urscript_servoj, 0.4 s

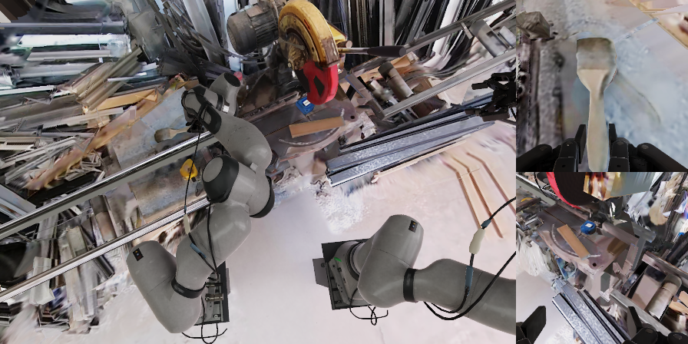R joints 53 -51 -84 -104 -6 98 -88, 429 -630 386, 36 61 -71, 86 -50 0, 89. L joints 122 -66 -126 -95 -18 125 -105, 620 289 12, -8 62 -78, 99 12 -1, 29. Camera 25 39 1195, 29 -2 -96, -11 -99 -1
servoj([0.9320, -0.8949, -1.4722, -1.8079, -0.1111, 1.7181, -1.5419]) # right
rq_move(1) # right
servoj([2.1266, -1.1539, -2.2051, -1.6664, -0.3058, 2.1756, -1.8266]) # left
rq_move(173) # left

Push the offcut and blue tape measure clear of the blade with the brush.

servoj([2.1101, -1.1227, -2.1786, -1.6791, -0.2957, 2.1528, -1.8127]) # left
rq_move(255) # left
